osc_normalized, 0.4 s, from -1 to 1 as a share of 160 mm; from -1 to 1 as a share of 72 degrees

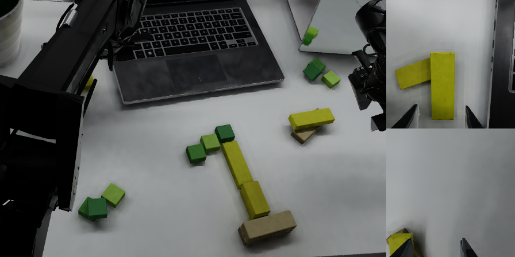R 440 -259 89, 6 -25 -97, -97 -24 1, 42. L 548 220 70, 42 23 -88, 31 -94 -10, 41. Camera -8 200 708, 54 -19 -82, -7 -98 19

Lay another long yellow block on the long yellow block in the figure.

[0.000, 0.000, 0.000, 0.000, 0.000, 0.000, 0.05, 0.069, 0.043, -0.205, 0.000, 0.000, 0.000, 0.06]
